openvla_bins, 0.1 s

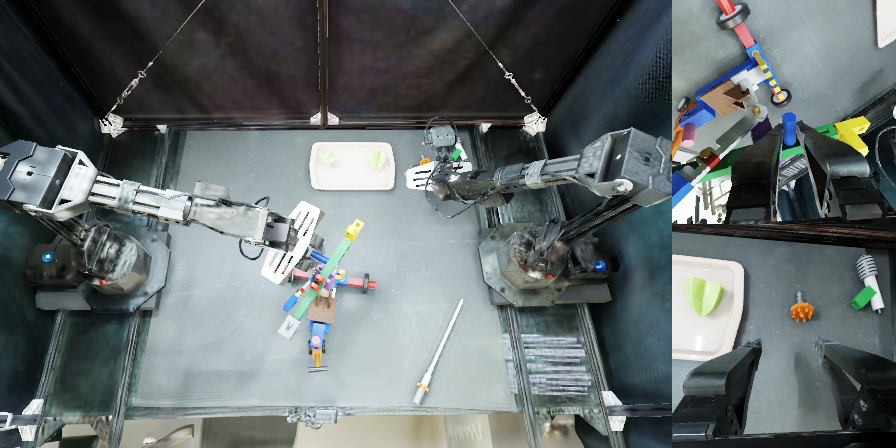R 226 -134 1058, -9 -31 95, 99 -11 6, 46. L -36 64 832, 35 25 90, 48 -88 6, 12. Camera 974, 2 -41 -91

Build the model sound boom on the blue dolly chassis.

129 127 129 128 128 129 194 128 128 128 128 128 128 0
